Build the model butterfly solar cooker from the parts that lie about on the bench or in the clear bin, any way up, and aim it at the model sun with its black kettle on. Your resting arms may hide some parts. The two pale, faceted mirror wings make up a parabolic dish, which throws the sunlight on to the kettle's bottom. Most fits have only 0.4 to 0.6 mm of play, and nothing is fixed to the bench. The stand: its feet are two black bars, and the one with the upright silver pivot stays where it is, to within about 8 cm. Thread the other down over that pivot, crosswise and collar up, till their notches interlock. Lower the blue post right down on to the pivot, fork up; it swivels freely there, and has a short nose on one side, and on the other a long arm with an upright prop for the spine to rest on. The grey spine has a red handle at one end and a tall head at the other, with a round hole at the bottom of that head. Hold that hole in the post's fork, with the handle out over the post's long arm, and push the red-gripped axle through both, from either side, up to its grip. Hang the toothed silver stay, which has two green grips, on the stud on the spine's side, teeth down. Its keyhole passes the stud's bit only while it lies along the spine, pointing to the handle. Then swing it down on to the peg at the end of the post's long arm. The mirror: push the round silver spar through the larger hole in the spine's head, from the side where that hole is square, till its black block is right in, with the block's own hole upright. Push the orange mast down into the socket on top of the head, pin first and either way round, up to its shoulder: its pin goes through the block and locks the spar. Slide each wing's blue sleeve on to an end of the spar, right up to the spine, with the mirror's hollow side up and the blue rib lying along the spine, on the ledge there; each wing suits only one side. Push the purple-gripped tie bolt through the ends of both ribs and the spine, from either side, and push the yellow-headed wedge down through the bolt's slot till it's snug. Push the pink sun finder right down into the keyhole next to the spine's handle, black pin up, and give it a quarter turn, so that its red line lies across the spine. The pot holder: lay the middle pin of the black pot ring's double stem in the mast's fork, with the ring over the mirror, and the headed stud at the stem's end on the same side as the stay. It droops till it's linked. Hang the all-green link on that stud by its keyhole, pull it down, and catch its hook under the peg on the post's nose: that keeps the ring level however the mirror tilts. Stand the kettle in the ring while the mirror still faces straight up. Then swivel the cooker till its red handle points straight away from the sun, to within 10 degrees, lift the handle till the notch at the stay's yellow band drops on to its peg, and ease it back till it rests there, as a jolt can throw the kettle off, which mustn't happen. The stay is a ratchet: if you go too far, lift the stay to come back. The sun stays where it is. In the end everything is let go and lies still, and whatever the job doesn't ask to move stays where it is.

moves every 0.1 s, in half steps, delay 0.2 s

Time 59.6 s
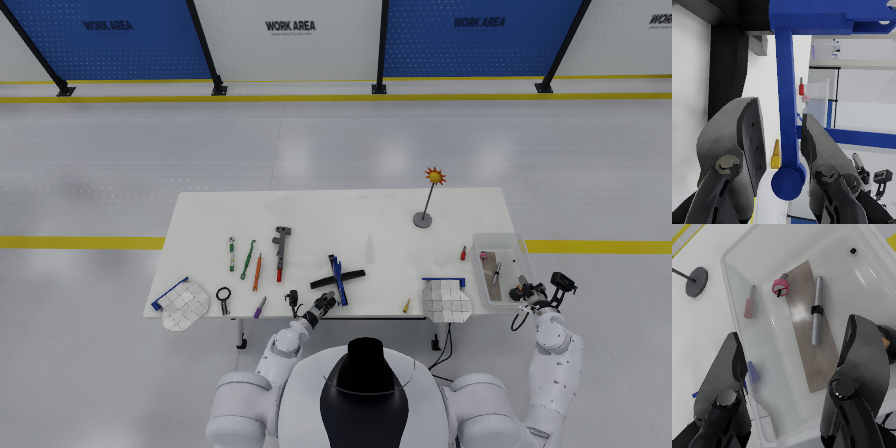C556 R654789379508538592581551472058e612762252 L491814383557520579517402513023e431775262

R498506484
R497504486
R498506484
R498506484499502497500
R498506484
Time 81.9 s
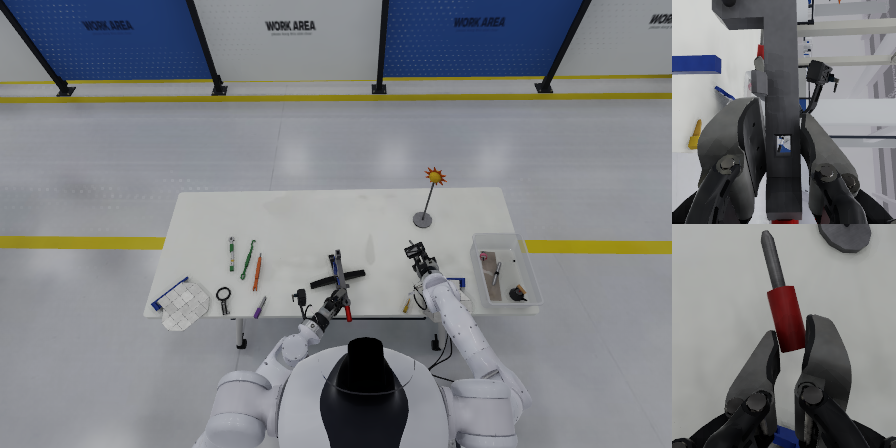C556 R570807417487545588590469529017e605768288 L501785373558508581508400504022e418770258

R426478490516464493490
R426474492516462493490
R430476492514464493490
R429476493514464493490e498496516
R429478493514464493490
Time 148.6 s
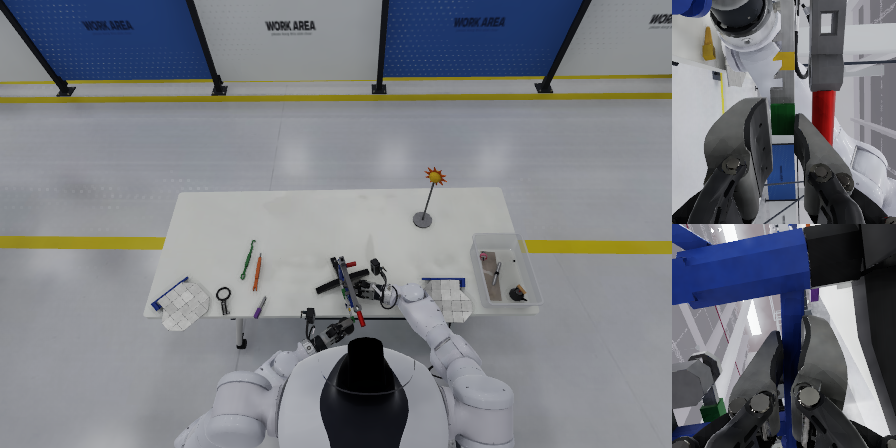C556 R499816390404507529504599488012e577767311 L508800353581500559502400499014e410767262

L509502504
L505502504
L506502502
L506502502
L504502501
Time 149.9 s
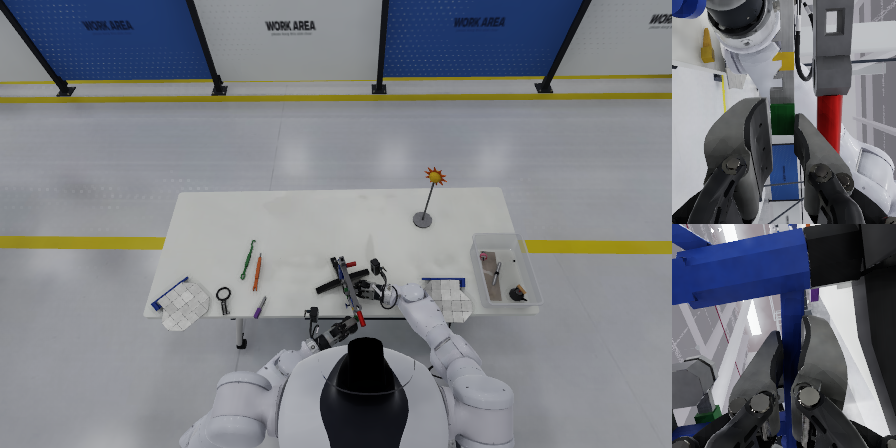C556 R499816390404507529504599488012e577767311 L511801354581500559503400496014e412768263

L497512501507500503490
L499510502507500503490
L499512502510500502490
L499514504512500503490
L499516504512500503490
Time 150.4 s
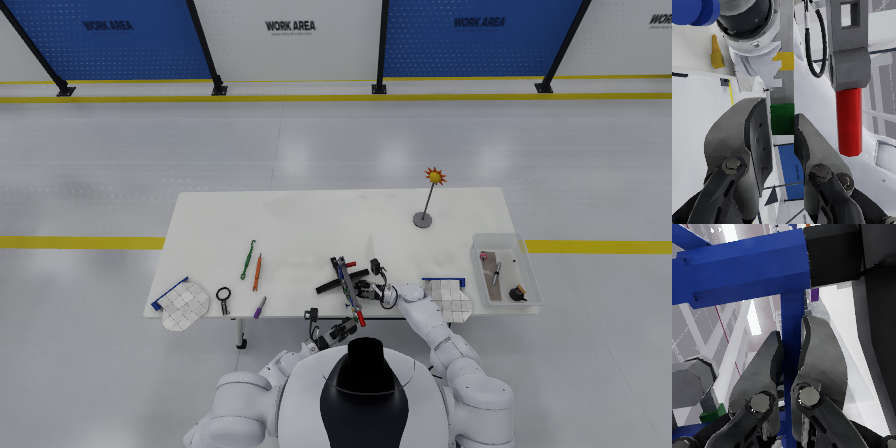C556 R499816390404507529504599488012e577767311 L511804354581497558505401487014e414769264

L499516504510500502490
L499516504509498504490
L497516503509498506490
L497516503509500504490
L497520503509500504490
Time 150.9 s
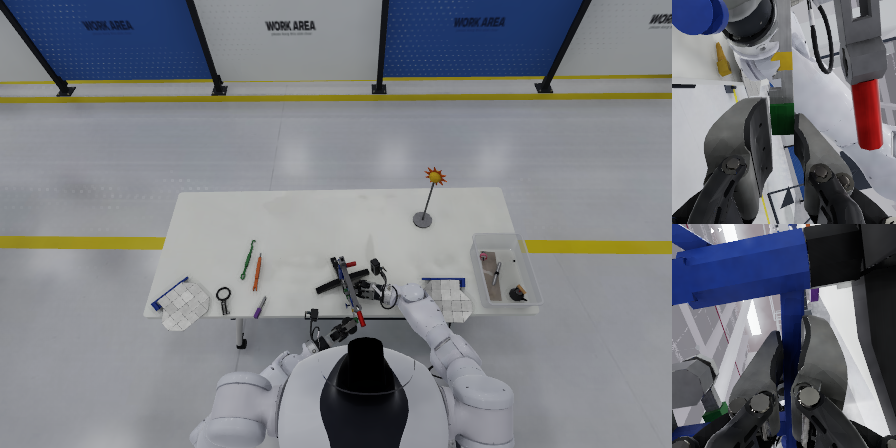C556 R499816390404507529504599488012e577767311 L511807354581492558507403477014e417771265

L496522505509500504490
L496522505509500506490
L496520505511498504490
L496516505511498504490
L496514505507500503490
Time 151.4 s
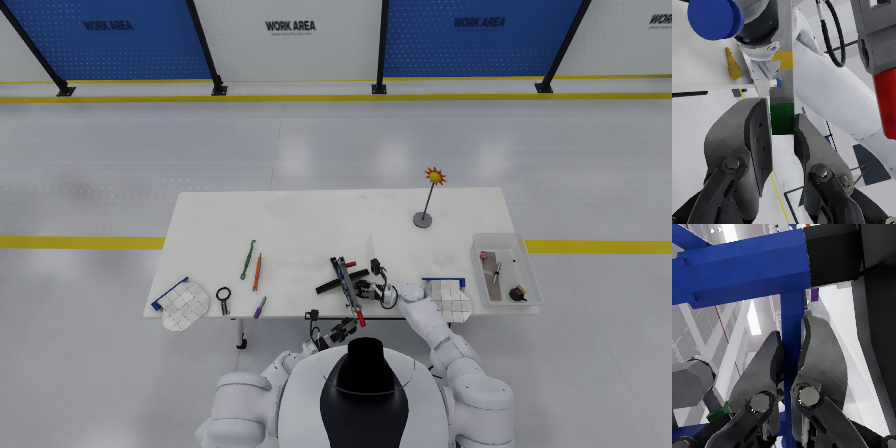C556 R499816390404507529504599488012e577767311 L510811355582489557510406468014e420773267

L498514506507500503490
L497516507509500504490
L497516507512500503490
L497516507512500503490
L497516507509498504490e503502525
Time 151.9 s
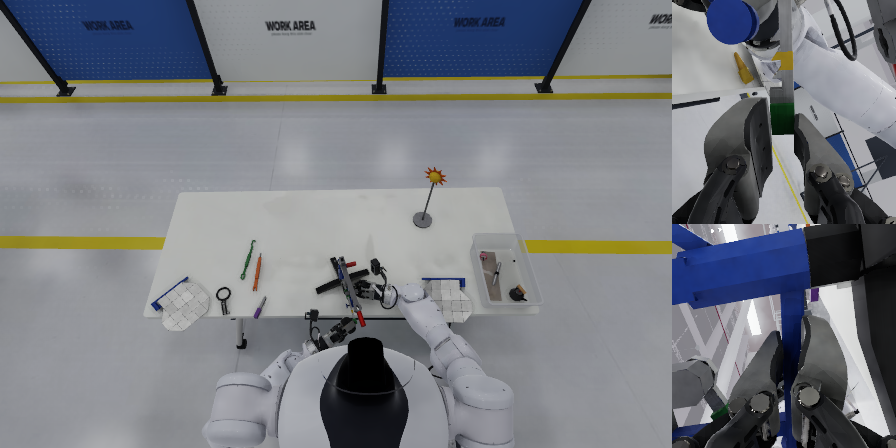C556 R499816390404507529504599488012e577767311 L510814356582486556513410459014e423774270

L497514507509500504490e499500525
L496516505509502504490
L495516507509500504490
L497514507509498504490
L497514507509500504490e502500527
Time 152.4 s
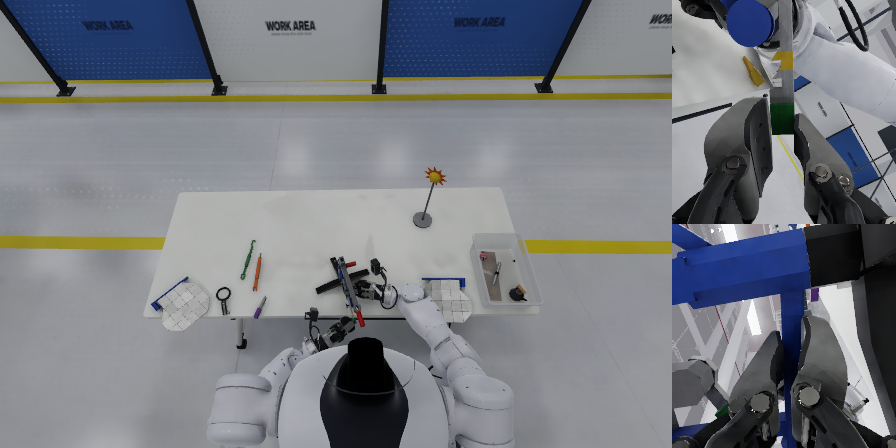C556 R499816390404507529504599488012e577767311 L510817358582483554515414451014e425775275

L497514507510500502490e499498534
L495514507511502504490
L496510505505500504490
L499504502
L500502500e496498509
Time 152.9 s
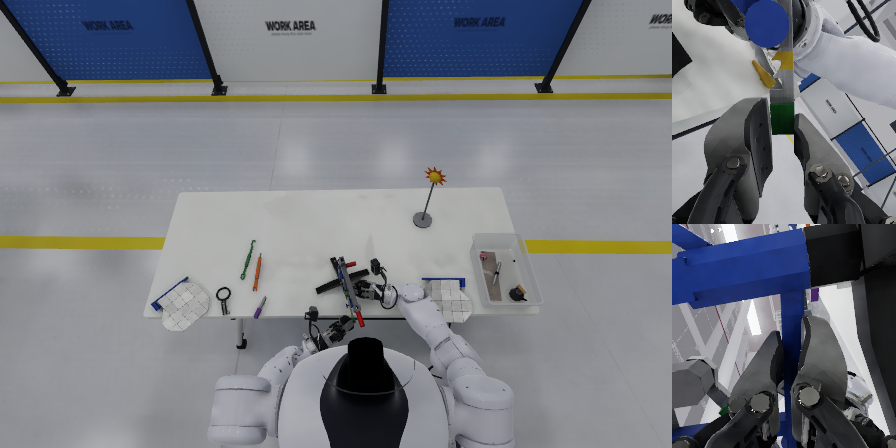C556 R499816390404507529504599488012e577767311 L509820359583480553517420443014e427775281

Le496498509
hold
hold
hold
hold
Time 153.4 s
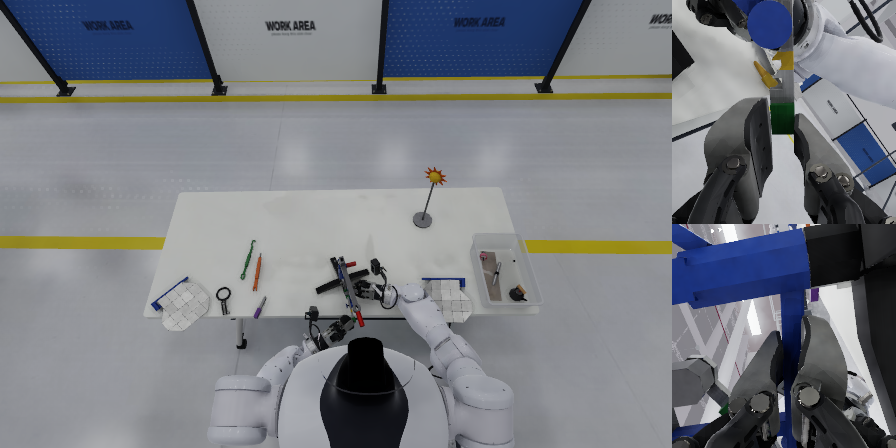C556 R499816390404507529504599488012e577767311 L509820360582481553518420443014e427775282

hold
hold
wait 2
R499500502500500500514 L500500500500500500514
R499500502500500500511 L500500500500500500511
R500500500500500500508 L500500500500500500508
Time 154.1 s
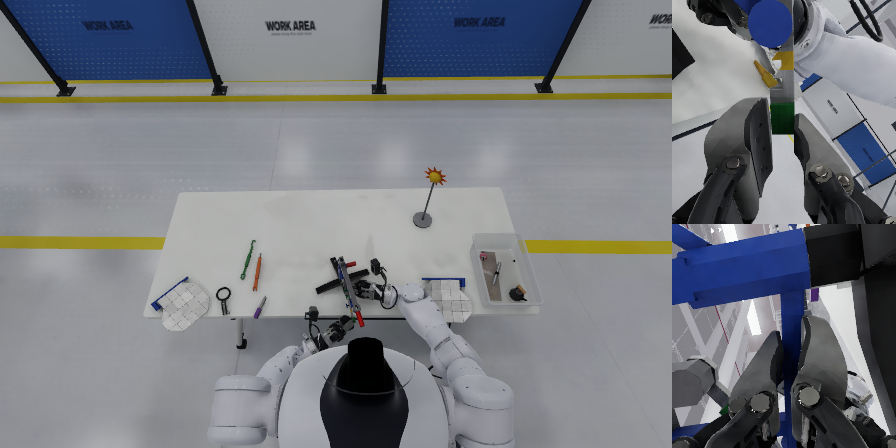C556 R499816390404507529504599488013e577767311 L509820360582481553518419443014e427775282

R499494502
R499494502
hold
R511498500 L493502497
R521498495 L486502492
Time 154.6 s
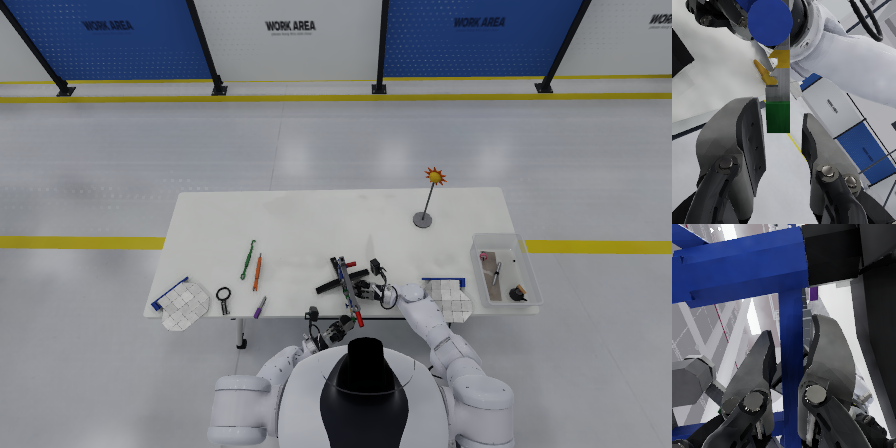C556 R499816390404508528504599487022e578767310 L509820359583481553518419443023e426775282

R542494493 L476504484499502502500
R555490492501502498500 L471504480500502506500e459486501
R566482501504504491500 L471504480500502506500e454482503
R567474505506506485500 L477504478500506506500
R555472507507506488500 L482502486
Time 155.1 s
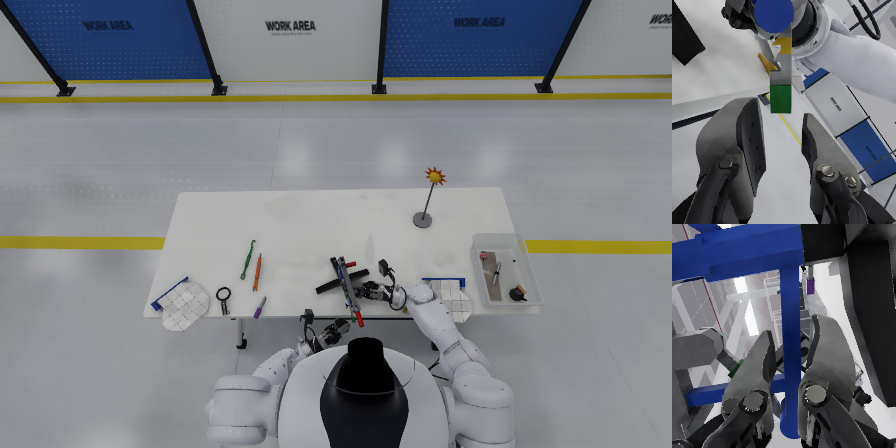C556 R508815389405510529506599487022e585768307 L504821357583483553520420444023e422773281

R553470508506506485508 L487500490499502504500
R558468512506506481508 L491500490e476488506
R565462515508506480505 L491500490499502504500e475486509
R538474508505504487500 L496500494
R538478507503504486500
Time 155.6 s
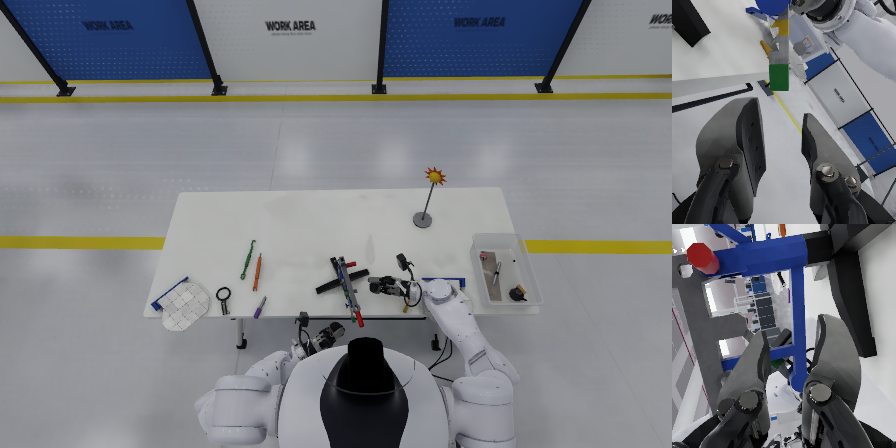C556 R524809392409523535521597491028e600766300 L500822354585487552521420444023e415771281

R553474508504504480500
R570468513507506477500e543480478
R542474508506504485500e521490485 Le493494517
R541478505503504486500 Le492492520
R556478505504504480500
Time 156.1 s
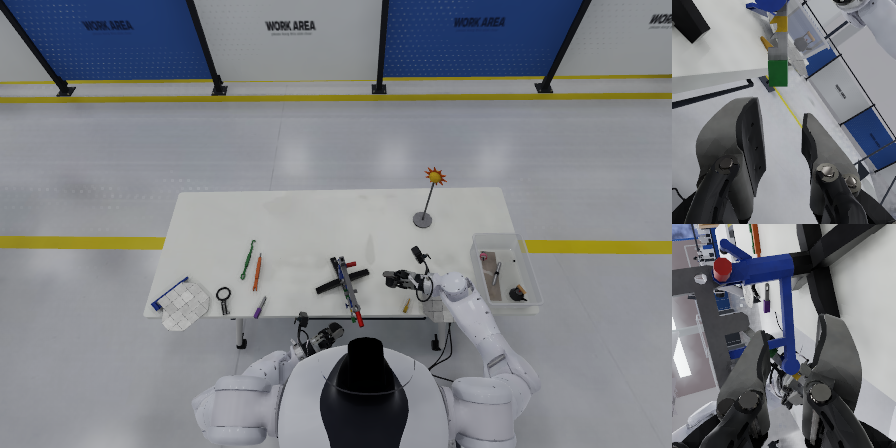C556 R537804394416536540536593493029e610761296 L500822353585488551522420444023e413770282

R572472509505506476500
R543478506504504484500
R543480504502504484500
R559480504502504479500 Le493492519
R572476507503504475500 Le492492520
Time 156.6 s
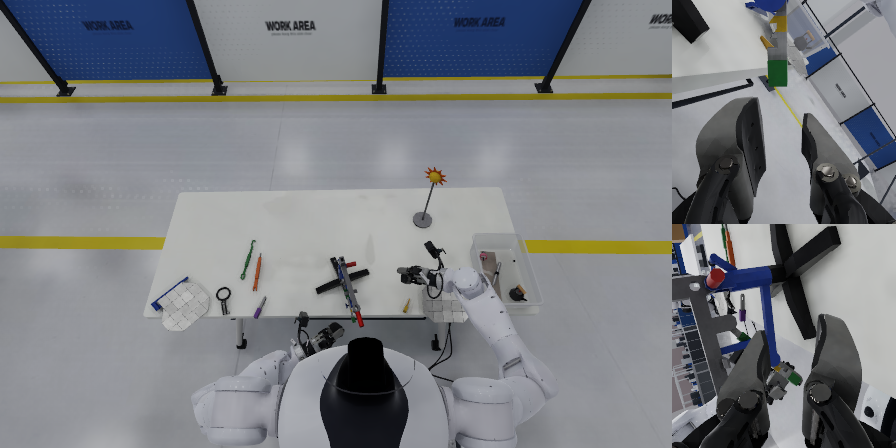C556 R550800395424548544550586493029e618755293 L500822353585488551521420444023e413769284

R545480507503502486500
R545482505503504486500
R559484502502504479500
R574482504501506475500
R546484503501504486500
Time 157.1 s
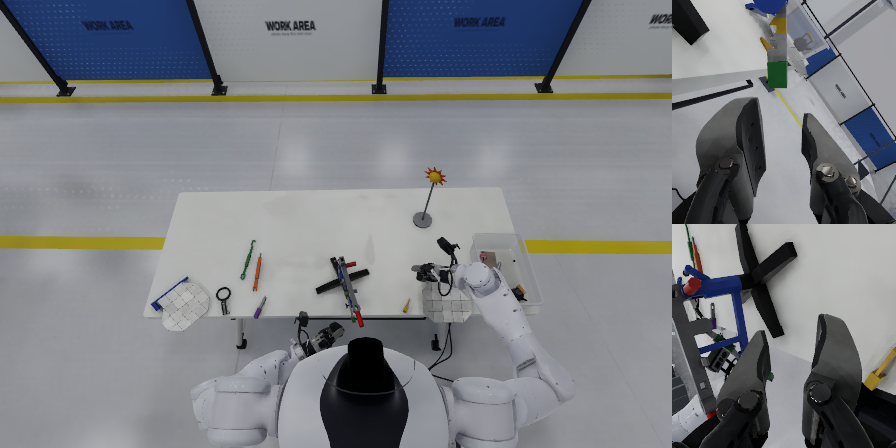C556 R565797395435560547564576491029e624749291 L500822353585488551521420444023e412768286

R546486503501502486500 Le495494517
R559490502502504479500 Le494492519
R576488504503506475500e515480489
R546490503501504486500e507492494
R547496501499504487500
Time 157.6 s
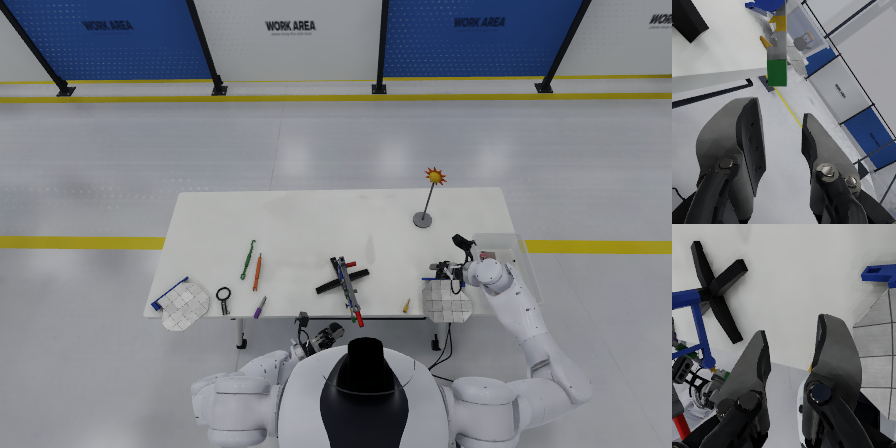C556 R581794396449570550576563489029e629742289 L500822353585488551521420444023e411767288

R562500501499506480500
R576498504501508477500
R548498504501504486500 Le496494516
R546502503501504487500 Le497494518
R563506504499506480500
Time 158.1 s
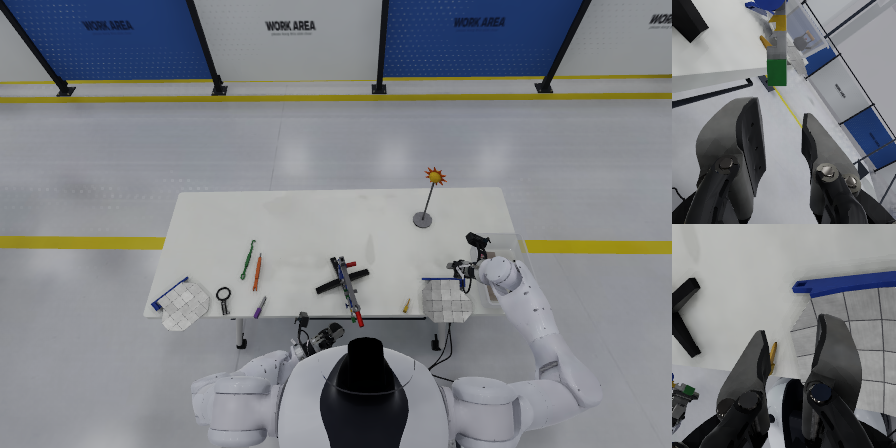C556 R595794396463577552585551485029e632738287 L500822353585487551521420444023e411767289

R578508505498510478500
R548504504499506487500
R547508506499506487500
R562514507498508482500
R572518507499510480500
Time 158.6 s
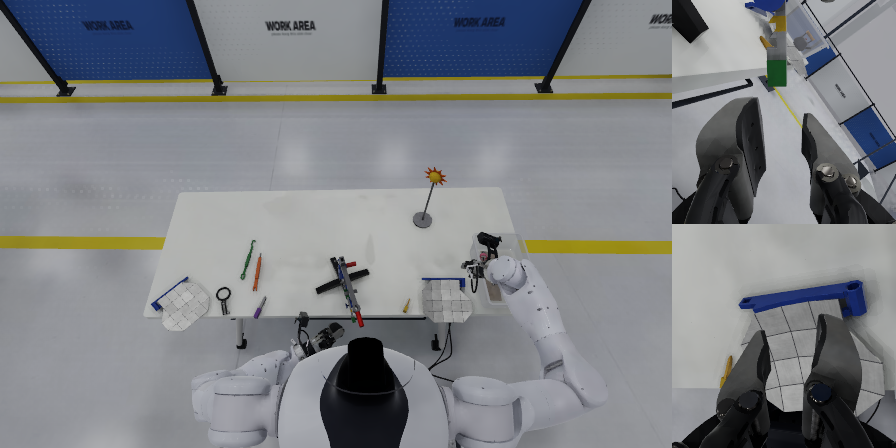C556 R609796397478582553590538480029e633736287 L500822353585488551521420444023e411766291

R548512504500506489500 Le498494516
R546514508498508488500 Le498494516
R560520511498510484500
R567528511498512484500
R543518506498508488500
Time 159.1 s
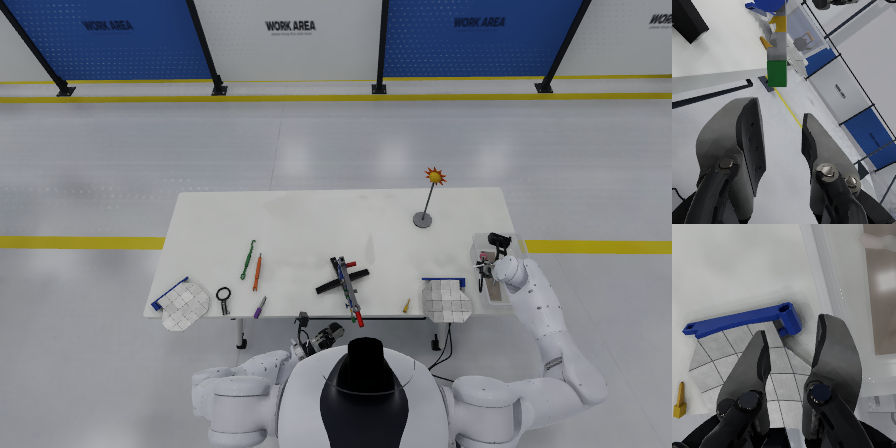C556 R624801398493585552593524473029e633736289 L500822353585487551521420444023e410766292

R539520509497508490500
R552528516496510488500e481522525
R561536515495512485500e478526528
R539522511499510491500 Le499494514
R532518511498508493500 Le500494517
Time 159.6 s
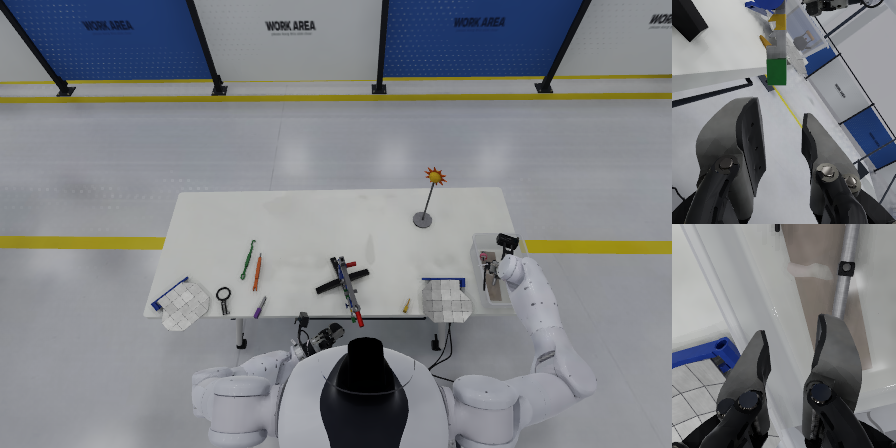C556 R638808401509587549593511464029e630739293 L500822353585488551521420444023e410765293

R532522511497508492500
R528522511498508495500
R524514510500506496500
R520512508500504496500
R515508506500502496500
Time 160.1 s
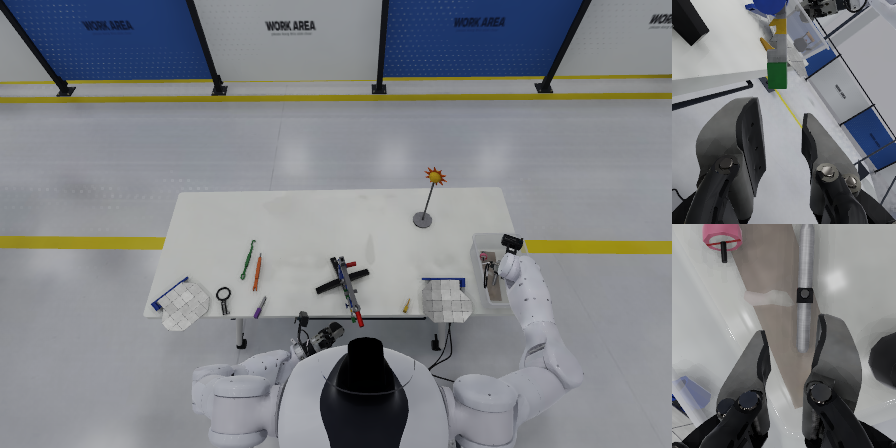C556 R646814403518587546590504458029e626742298 L500822353585487551521420444023e410765294

R510506506499502497500
R510506506499502497500
R510506506499502497500 Le501494513
R512506507499504497500 Le500494515
R512506509
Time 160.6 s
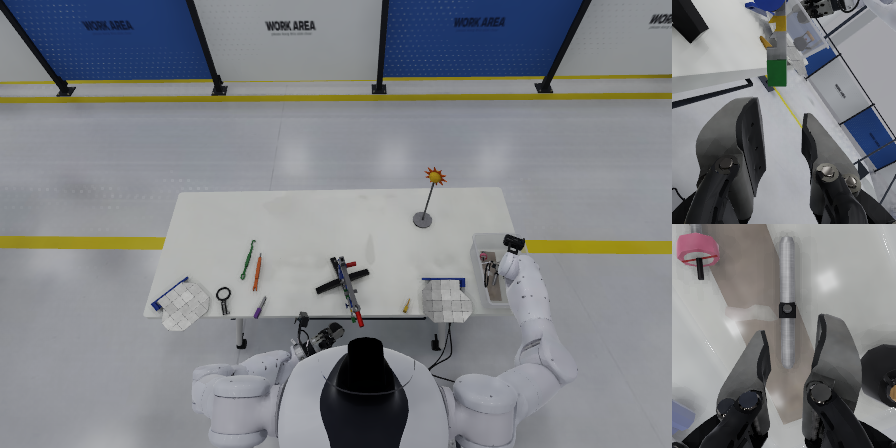C556 R649817404521587545589501455029e624743301 L500822353585487551521420444023e410765295

R506502507
hold
R499498502
R499498502
R499498504
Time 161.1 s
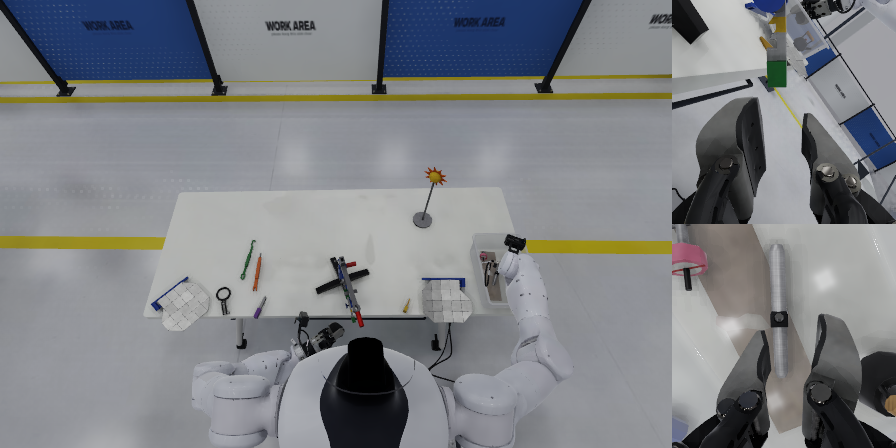C556 R651818404523587544589500454029e623743303 L500822353585488551521420444023e410764296

hold
hold
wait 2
R501510509
R502520518
R505530521500502500500
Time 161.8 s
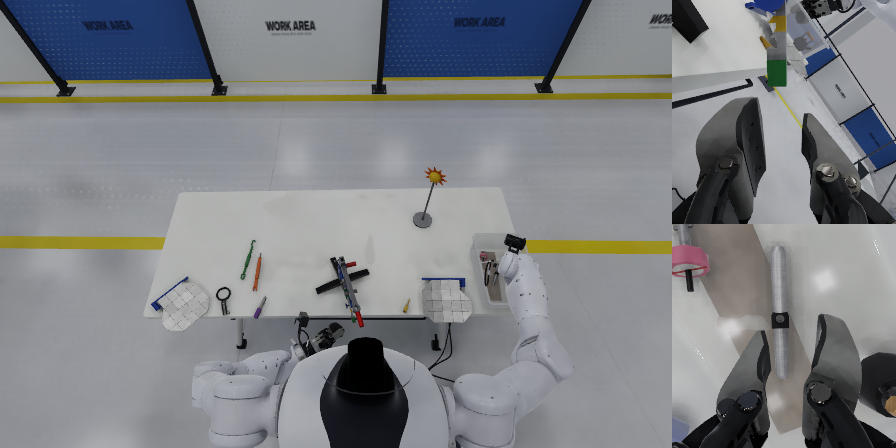C556 R651818405523587544589500454029e622743304 L500822353585487551521420444023e410764297

R510536523
R511538522
R510536517
R513526511
R510520506
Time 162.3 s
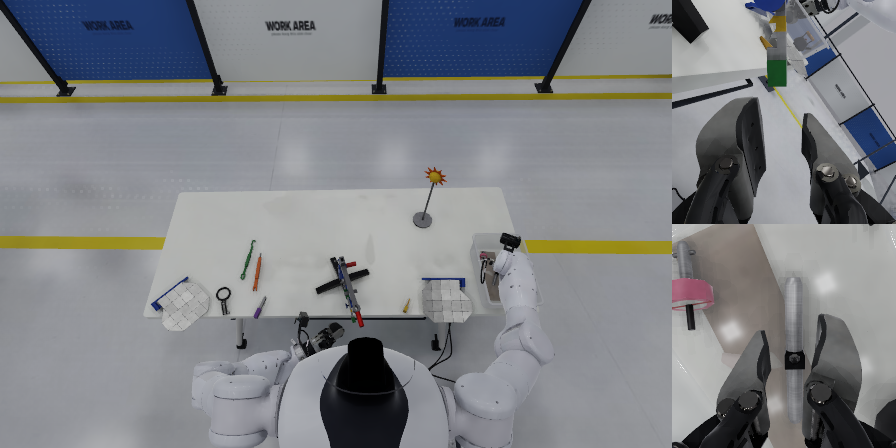C556 R651826411523586545589500454029e614744313 L500822353585487551521420444023e410764297

R510512502
R507508498
R505502498
hold
R500502500500502500471
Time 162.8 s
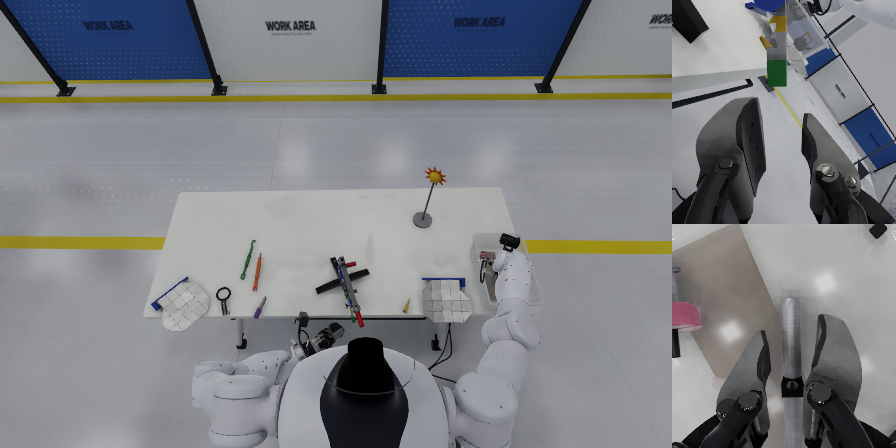C556 R653830413523587544589500454029e608743321 L500822353585487551521420444023e410764297

R501502498498502499471
R501500498498502499483
R501500498500500500490
R500500500500500500490
R501504498500500500490
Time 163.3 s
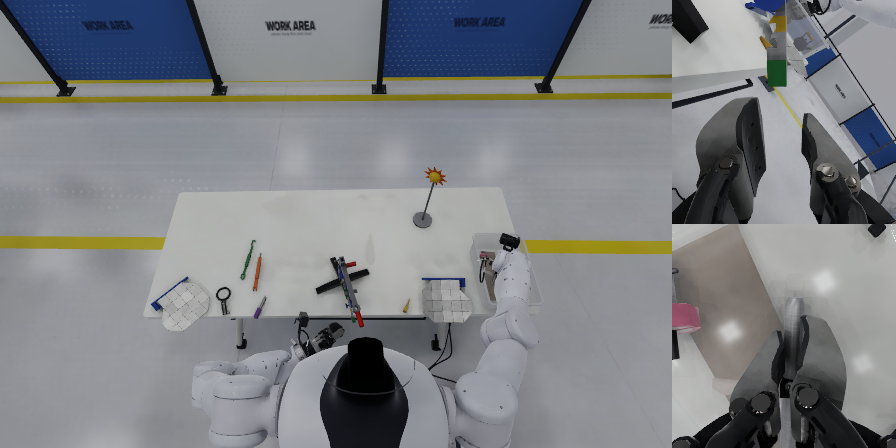C556 R653830413524587544588500453011e607743321 L500822353585487551521420444023e410764297

hold
hold
R498494499
R499488497
R499480497
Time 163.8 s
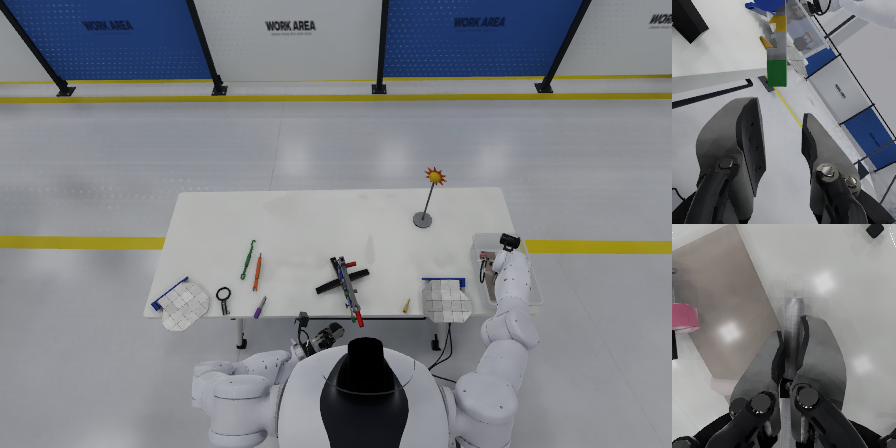C556 R653830413524587544588500453011e608743320 L500822353585487551521420444023e410764297

R497474497
R496470499
R496472499
R498478499
R497482501
